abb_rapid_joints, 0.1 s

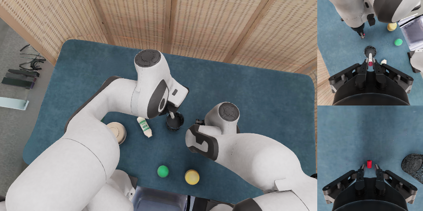R joints 41 15 -14 -151 15 166 141, 384 -78 30, 1 0 -100, -11 99 0, 32. L joints -14 -20 1 -152 -19 128 61, 369 115 231, -8 -25 -96, -96 28 1, 13. Camera 159 97 1021, 25 8 -96, 30 -96 0
T_ROB_R: MoveAbsJ [41.5,14.9,-14.2,-151.5,15.3,165.9,141.3], vmax, fine, tool0;
T_ROB_R: g_MoveTo 32.2;
T_ROB_L: MoveAbsJ [-13.6,-20.2,0.7,-151.6,-19.4,128.3,60.7], vmax, fine, tool0;
T_ROB_L: g_MoveTo 13.0;

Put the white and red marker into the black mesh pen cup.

T_ROB_R: MoveAbsJ [45.0,8.5,-19.2,-153.3,8.4,161.1,146.4], vmax, fine, tool0;
T_ROB_R: g_MoveTo 32.4;
T_ROB_L: MoveAbsJ [-15.2,-15.9,0.3,-154.7,-22.9,136.0,63.3], vmax, fine, tool0;
T_ROB_L: g_MoveTo 0.0;
